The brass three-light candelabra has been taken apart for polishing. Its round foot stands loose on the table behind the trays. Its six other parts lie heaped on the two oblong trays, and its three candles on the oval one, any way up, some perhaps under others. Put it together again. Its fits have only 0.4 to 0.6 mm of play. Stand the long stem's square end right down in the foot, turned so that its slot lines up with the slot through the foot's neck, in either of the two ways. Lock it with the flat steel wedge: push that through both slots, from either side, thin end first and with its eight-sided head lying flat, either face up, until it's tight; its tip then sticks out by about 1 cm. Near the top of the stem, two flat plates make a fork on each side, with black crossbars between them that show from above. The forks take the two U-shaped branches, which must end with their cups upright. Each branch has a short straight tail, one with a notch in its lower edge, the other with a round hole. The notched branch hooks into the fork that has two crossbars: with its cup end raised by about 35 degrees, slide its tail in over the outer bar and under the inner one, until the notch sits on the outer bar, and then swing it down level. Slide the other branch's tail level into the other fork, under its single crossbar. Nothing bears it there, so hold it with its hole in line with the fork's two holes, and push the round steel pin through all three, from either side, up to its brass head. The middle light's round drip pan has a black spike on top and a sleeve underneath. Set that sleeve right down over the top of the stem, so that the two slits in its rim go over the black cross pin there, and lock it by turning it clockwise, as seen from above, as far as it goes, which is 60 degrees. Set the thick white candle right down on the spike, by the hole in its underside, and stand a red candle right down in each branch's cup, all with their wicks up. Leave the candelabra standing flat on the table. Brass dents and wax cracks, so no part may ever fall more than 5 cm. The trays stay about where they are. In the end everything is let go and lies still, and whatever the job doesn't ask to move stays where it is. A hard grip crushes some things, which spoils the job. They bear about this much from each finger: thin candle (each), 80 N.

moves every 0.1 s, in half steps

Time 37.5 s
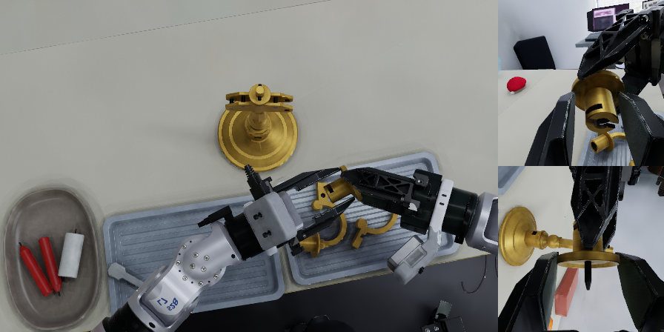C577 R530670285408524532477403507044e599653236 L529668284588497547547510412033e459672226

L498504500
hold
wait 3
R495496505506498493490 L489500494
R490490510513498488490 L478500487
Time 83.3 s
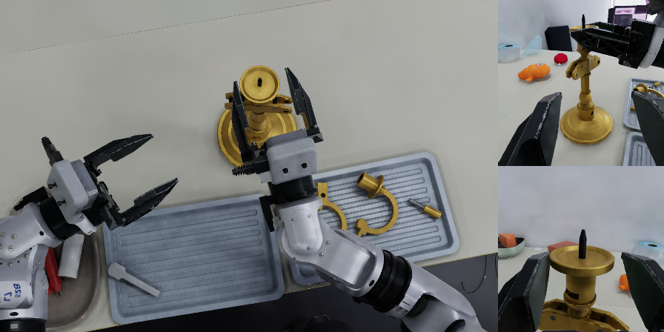C577 R505659311473479594596499528055e557679247 L478665290585500553553499415055e447659220

R495492497
R496494499
R496494499
R496494499
hold
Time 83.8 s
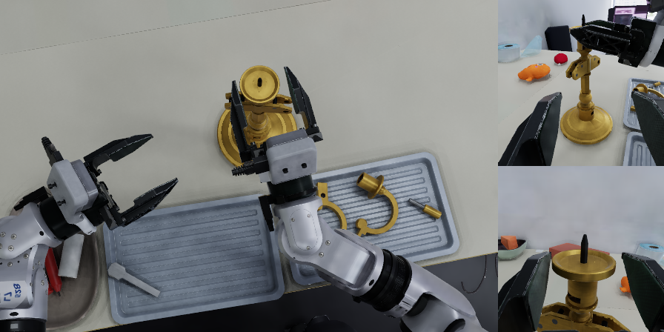C577 R505658311472478594596499528055e557679248 L478665290585500553553499415055e447659220

hold
hold
R502504488 L517500489506506501500
R507506477 L531500480512514502500
R517510459498498500500 L554498466522524502500
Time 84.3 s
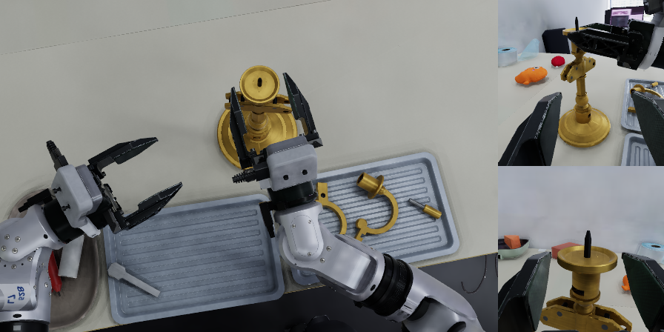C577 R505659308471478593596499529055e558679246 L481665288587497550550503413055e447660220

R525512450496498497500 L568500457528530502500
R538512453489496492480 L576504448532534503500
R547510461484492487480 L576504446534536503500
R535508477486494489487 L555504462524526503500
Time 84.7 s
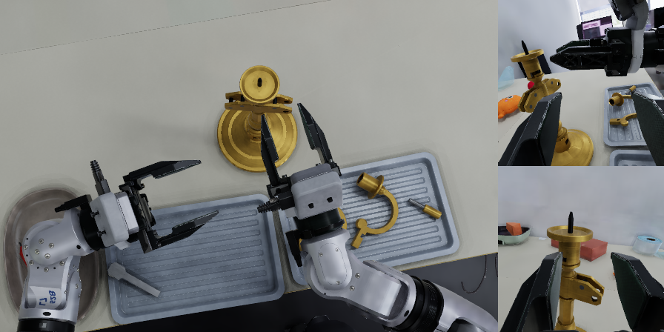C577 R512661301468485593595495532037e566680242 L492665281594490532534519408055e450665220

R543508488480490486500 L555504460522524502500
R552510496473488482500 L562504456526528501500
R547510498477490485500 L553504462520524500500
R542512496475490485500 L555504462522526502500
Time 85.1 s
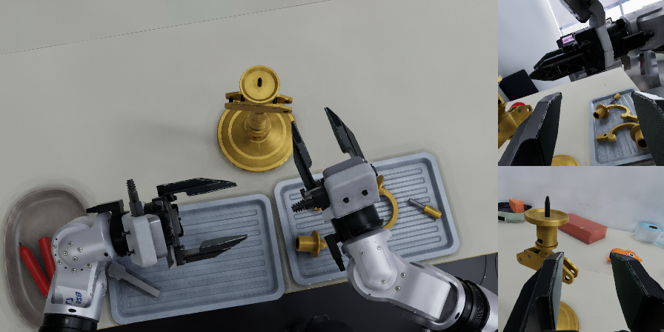C577 R519661300461499592592491539036e575677242 L501665275597487518522531407055e453668221

R549518498470488479500 L560504457526528503500
R560524496465486472500 L567504455526530501500
R558524494463484472500 L556504458524526503500
R555528491463484472500 L536502473514518503500
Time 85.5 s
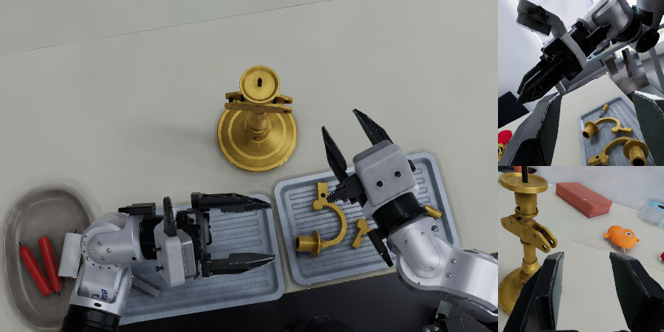C577 R529664300455522587586484549036e583671243 L510665269599487503509544410055e456670223

R553528491463484474500 L520502484508510502500
R547530491463484474500 L512502492
R546530493463486474500 L509500494
R542532492463486474500 L509502494
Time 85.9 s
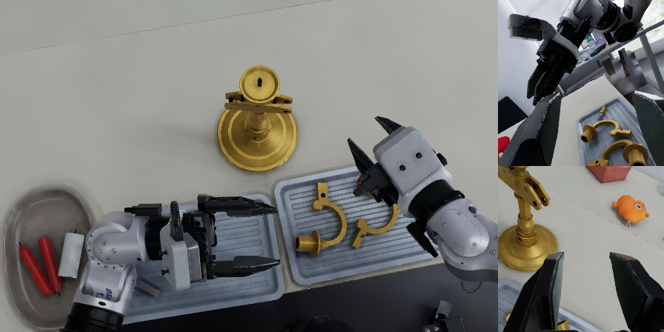C577 R536669298452546575577481561036e589662246 L511665268599487501507545411055e457670224

R541536490461486473500 L507502493
R537536489463486474500 L505500495
R535540487461488473500 L505500497
R530544486461488472500e510440518
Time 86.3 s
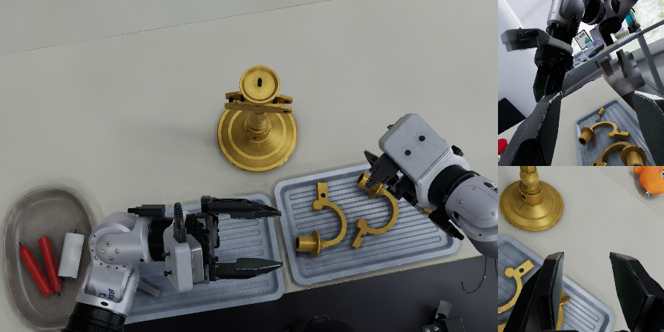C577 R540673296454567558567482572036e592653250 L511665267599487500506546411055e457671224

R528546483461488472500e504440519
R524550482461488472500
R518552481461488473500
R522552484461490470500
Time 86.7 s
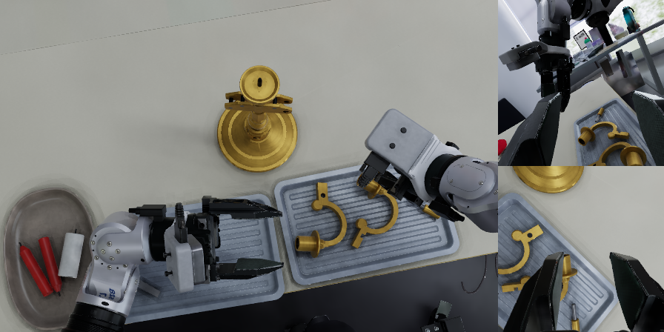C577 R542680293462584538555488582036e590646255 L512665267599487499506546411055e457671224

R520552484463492470500e475476534
R517538489474496478500e486474520
R517534489477498483500
R510530492480498486500
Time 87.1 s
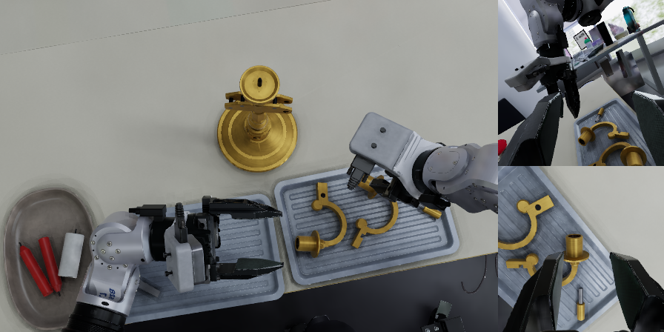C577 R543686290471593522549494587036e586643260 L512665267599487499506546411055e457671224

R507524495484498487500
R507520497486500487500
R508512500489502492500e492480509
R506510501491502494500e492474509
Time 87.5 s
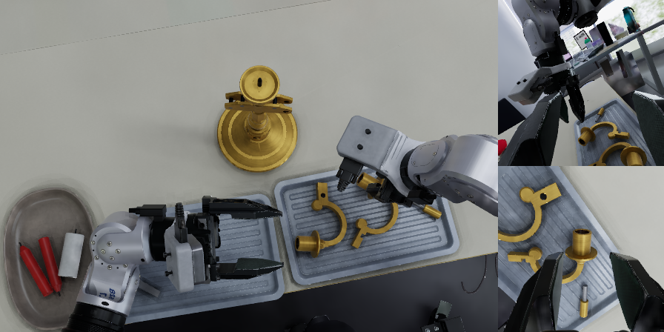C577 R543689290478596515545496589036e583642263 L512665267599487500506546411055e457671224

R505512497489502494500
R500518492485500493500
R501512496489502494500 Le493492503
R507504504496504497500 Le493492503
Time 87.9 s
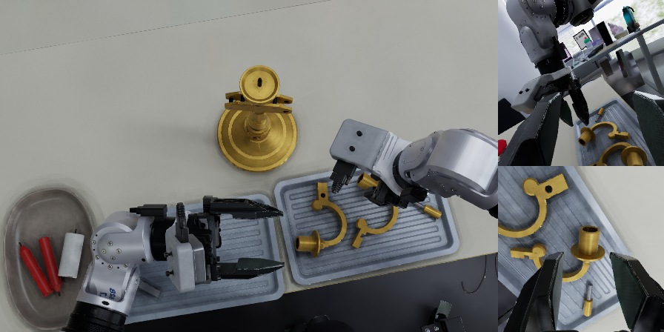C577 R543692288482598508543500590036e581640264 L512665267599488499505546411055e457670224

R507498506e502486498
R505496507e502486498 L496498501
R501496504 L496500501
R501498504
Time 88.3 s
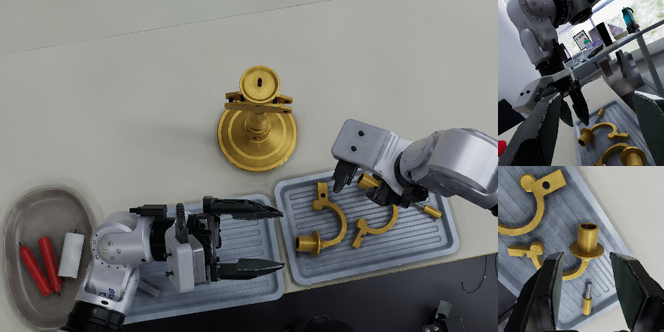C577 R543692288482598508544500590036e581639264 L512665267599487499505546411055e456670224

R501496506
R501498504
hold
hold
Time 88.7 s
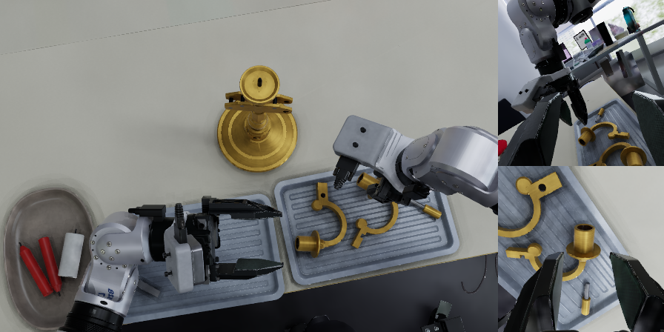C577 R543692289482598509545500589036e581639264 L512665267599487499506546411055e456670224

hold
hold
R498508500503500505500
R498516500506500511500
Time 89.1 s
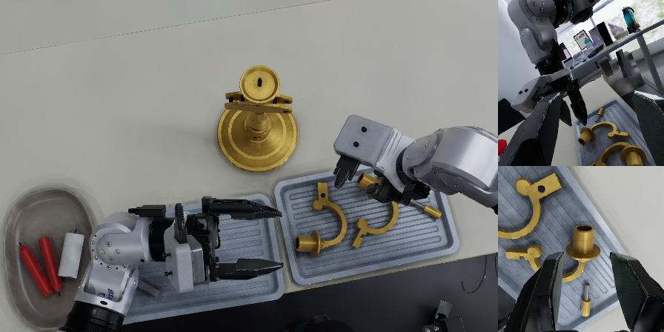C577 R543692289481598509546500589036e582639264 L512665267599487499506546411055e456670224

R494528501507500516500
R489528506511498517500
R488520508510498512500
R491516506507498507500
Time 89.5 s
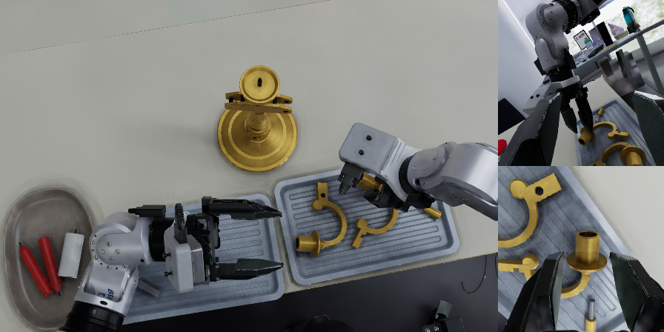C577 R543697289473595513546501589036e585642261 L511665267599487499506546411055e456670224

R491514506505498505500
R493518503
R496518501
R496518501
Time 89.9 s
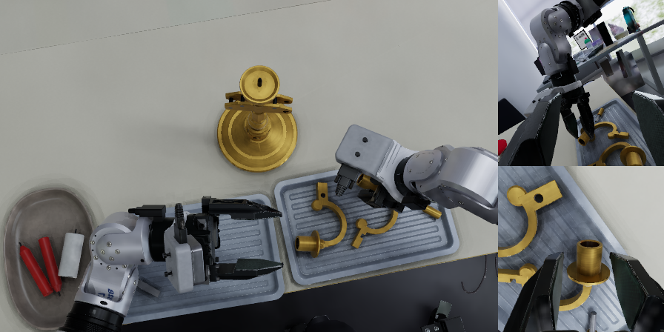C577 R541700289470594514546501589036e585643260 L511665267599487499506546411055e456670224

R495518503
R496514501
R500510502
R502506500
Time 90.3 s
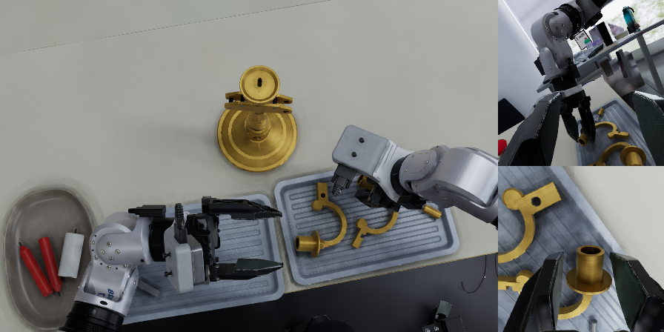C577 R541701290470594514546501589036e585644261 L511665267599487499506546411055e456670224

R500504500500500500491
R500504498500498500491
R500504498500498500476
R500502498500498500480
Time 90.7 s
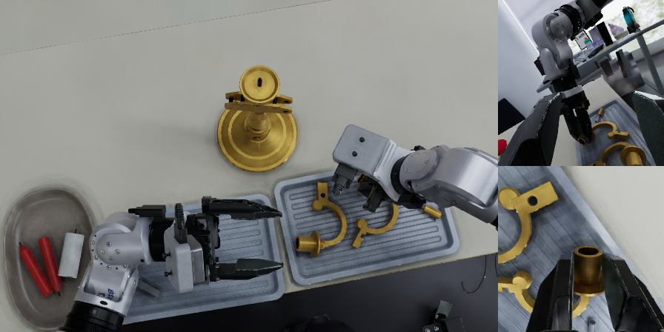C577 R541702290470594515546501589020e585644261 L511665267599487499506546411055e456670224

R500502498500500500488
R500502498500500500489
R500500498500500500489
hold
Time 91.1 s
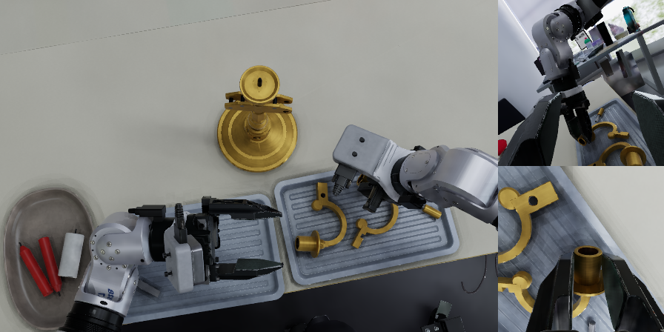C577 R541702290470594515546501589020e585644261 L511665267599487499506546411055e456670224

hold
hold
hold
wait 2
R500488500 L500498502501494504469
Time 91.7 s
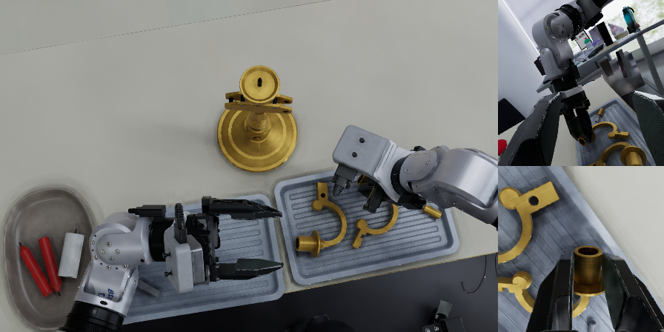C577 R541702290470594515545501589020e585644261 L511665267599487500506545411049e456669224

R500474498 L498498502502486509469
R496452499499498504490 L498498498507478518481
R487434505502496511490 L498494498512474521500
R478436499502492521490 L498494498518470524500
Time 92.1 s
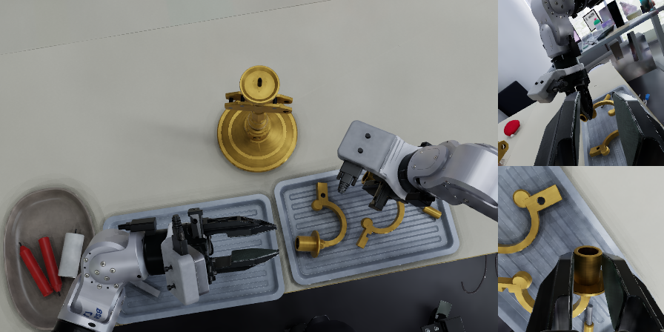C577 R542696290470594514545501589020e585641260 L510666267599495512513547413025e452667219

R469444494500490529490 L498494500519470524500
R459452492501486537490 L496498499524470523500
R453460492501482543490 L496498501528470524500
R453464492501482545490 L494502501532472523500
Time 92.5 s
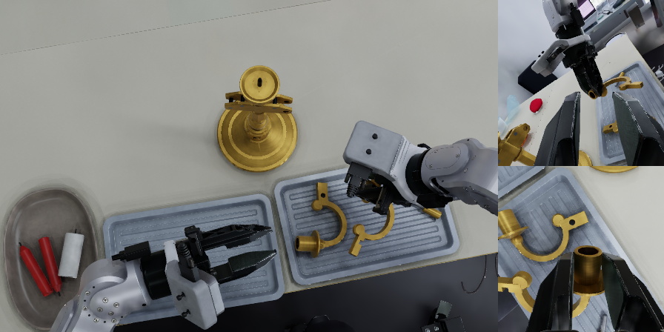C577 R536689286450586508537513592020e589639257 L509666267595507532522560423025e448663211

R452462496505482546490 L494506501534474523500
R452458496505482546490 L492510500539478520500
R454458497505482544490 L492514500541482521500
R454458497505482546490 L490518500543486519500
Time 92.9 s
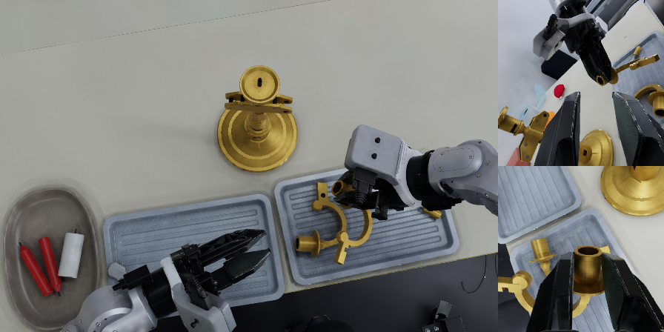C577 R529685284430571501523522595020e591641254 L508668267588509546523576440025e449664205

R456458497505484546490 L492520498545490518500
R456458497503484546490 L491530496546496516500
R456456497503482546490 L489536496544500513500
R456458495503482546490 L489544494543506511500
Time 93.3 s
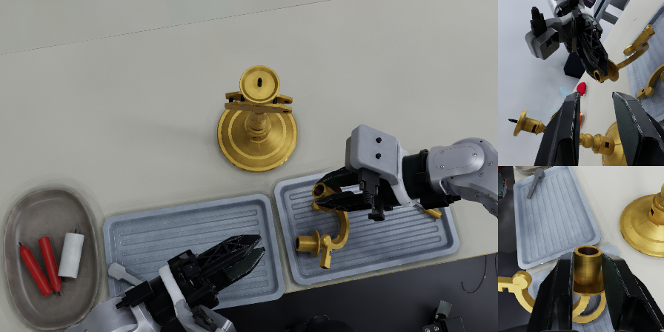C577 R522681282415552493508528596020e591645254 L506672267586502550519591463025e452668203

R460460494505484546490 L489550492539510508500
R460458494505484546490 L491550492533512507500
R460456494505484546490 L494546491525514507500
R462458494503484544490 L496532491513510505500
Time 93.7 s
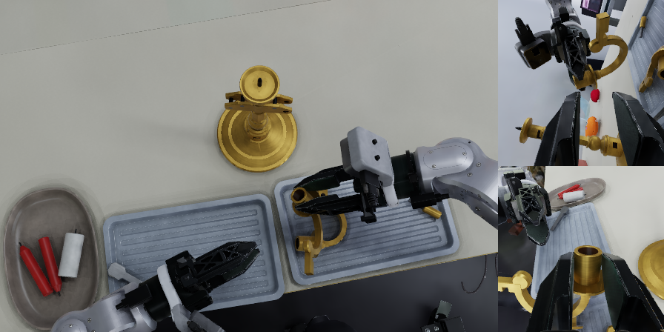C577 R516677280406528484492529595020e589651254 L505679266589495544515597481025e457673207

R466462495504484542490 L497518493503504505500
R478470498504490529490e481534504 L499508496
R482472500505492526490
R484474499504492521490
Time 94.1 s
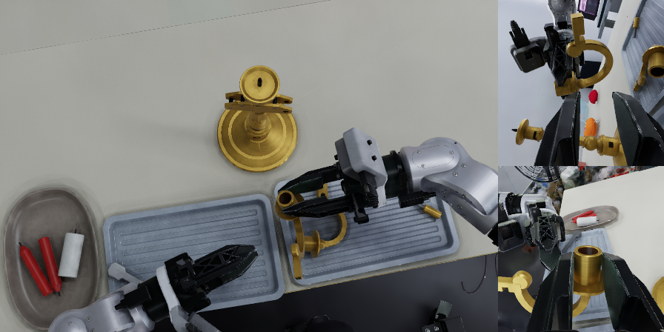C577 R511674278403512478482527594020e586657255 L505681265590496544514597482025e457674207

R482474498503492523490
R484476499504492521490
R490478500505496515490
R490480500503496515490
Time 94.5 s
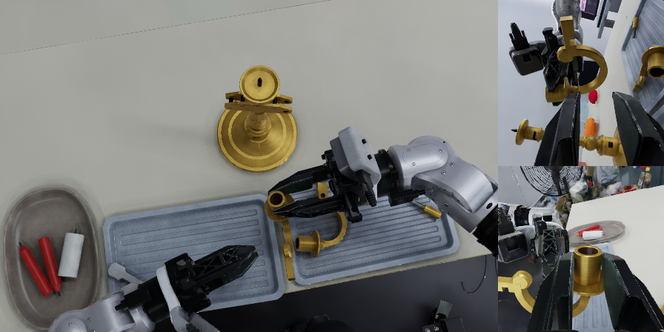C577 R509672278403503474476525594020e583660256 L505681265590496544514597482025e457674207

R488478498503494517490
R486478497502492519490
R492482498503496513490
R496484501505498507490
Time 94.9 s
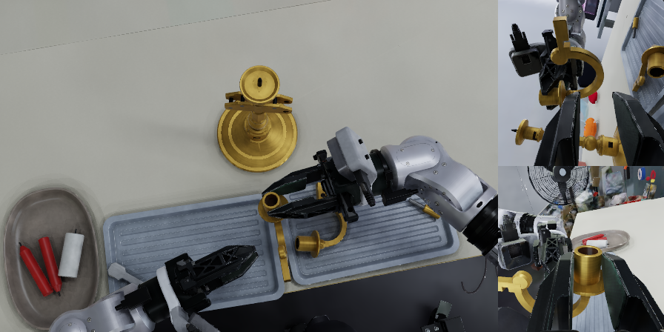C577 R508671277404497472472524593020e581661256 L505681265590496544514597481025e457674207

R498486502503498505490
R498486502
R498486502
R498486502503498505490
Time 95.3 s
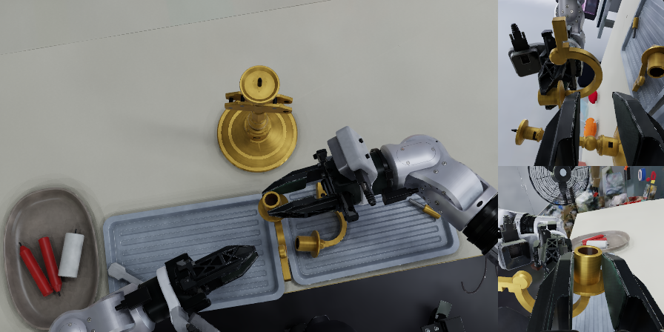C577 R508670277404497472472524593020e581661256 L505681265590496544514597481025e457674207

R498488500
R498492500
R498494500
R498496500
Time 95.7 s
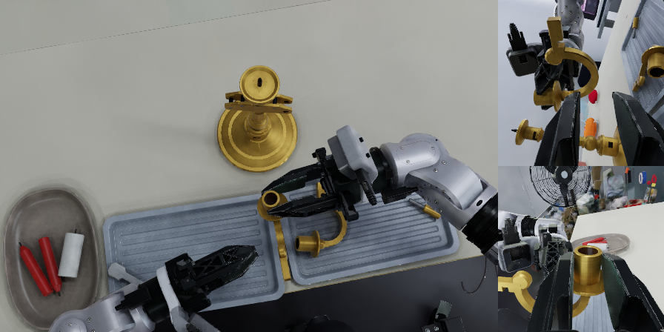C577 R507669277404496471471522593020e581661256 L505681265590496544514597481025e457674207

hold
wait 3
L509498504
L518498510
L528498514
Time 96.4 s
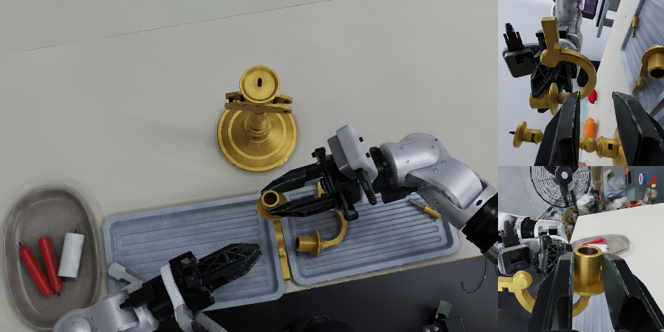C577 R507669277404495471471522593020e581661256 L506681266590496544513597482025e458674207

L530496514
L525496509
L519496508
L517496508
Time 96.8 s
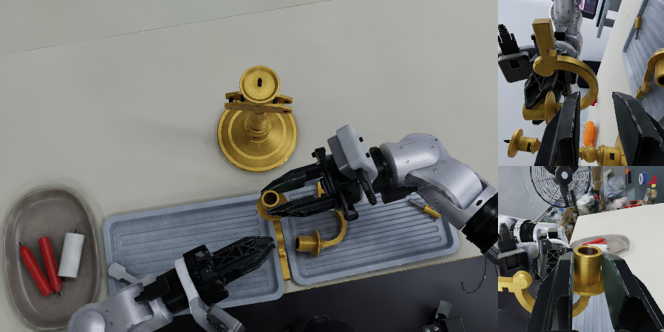C577 R507669277404495471471522593020e581661256 L510681268590496544513597481025e459676209

L519496508
L517496506
L515496505
L517496506
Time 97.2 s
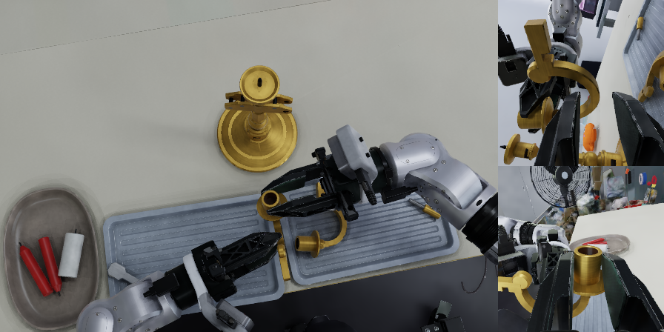C577 R507669277404495471471522593020e581661256 L513681269590497544513597481025e461677210

L513496505
L508496502
L504498501
L504498499500502498488
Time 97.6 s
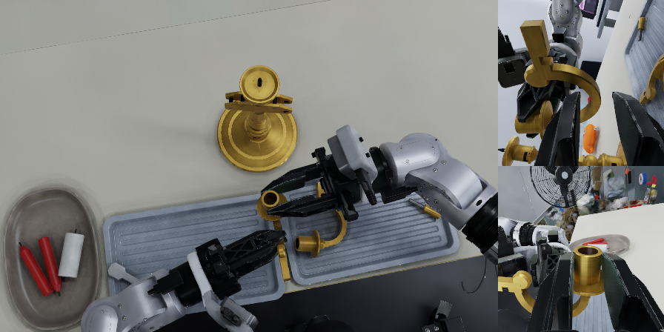C577 R507669277404495471471522593020e581661256 L513681270590496544513597481025e461677210

L504498499500502498488
L502498498500502498480
L502498500500500500485
L500500500500500500492
